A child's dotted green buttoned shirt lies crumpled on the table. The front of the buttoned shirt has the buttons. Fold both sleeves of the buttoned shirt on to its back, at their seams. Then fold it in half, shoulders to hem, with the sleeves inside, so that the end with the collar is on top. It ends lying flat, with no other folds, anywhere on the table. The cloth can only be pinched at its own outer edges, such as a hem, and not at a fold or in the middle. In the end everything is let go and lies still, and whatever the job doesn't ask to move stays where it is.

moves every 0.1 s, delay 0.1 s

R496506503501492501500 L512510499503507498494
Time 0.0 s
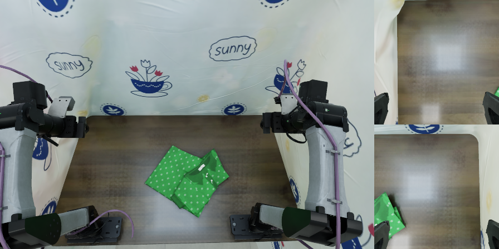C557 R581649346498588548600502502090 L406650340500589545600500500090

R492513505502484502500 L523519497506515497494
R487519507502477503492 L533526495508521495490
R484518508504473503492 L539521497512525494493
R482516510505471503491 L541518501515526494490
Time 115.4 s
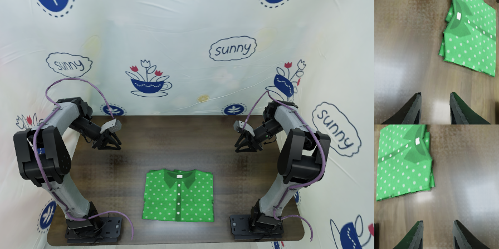C557 R555687341431570482514538591027 L435688343570569483517460410027

R502498502503500498500 L497497501505501504500
L498499501503501502500
hold
hold
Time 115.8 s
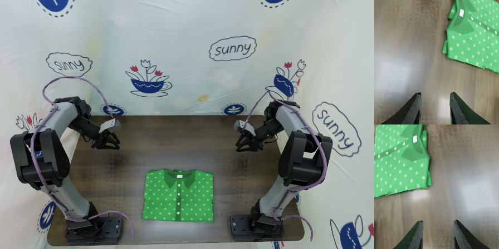C557 R556686341433572484515535593027 L434687343568572485517465408027

hold
hold
hold
hold
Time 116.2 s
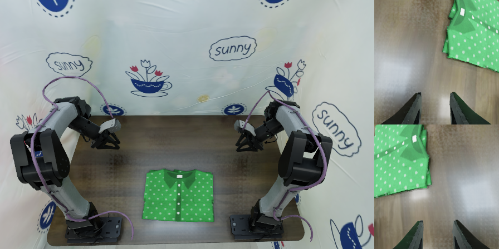C557 R556686341433572484515534593027 L434687344567572485517465408027

hold
hold
hold
hold
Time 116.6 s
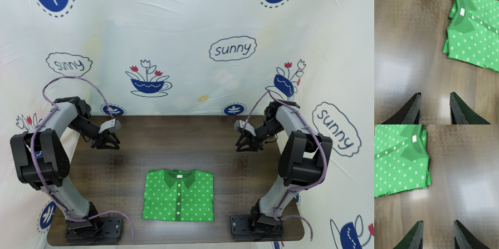C557 R556686341433572484515534593027 L434687344567572485517466408027

hold
hold
hold
hold
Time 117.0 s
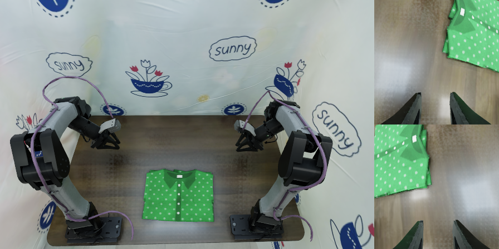C557 R556686341433572484515534593027 L434687344567572485517466408027

done
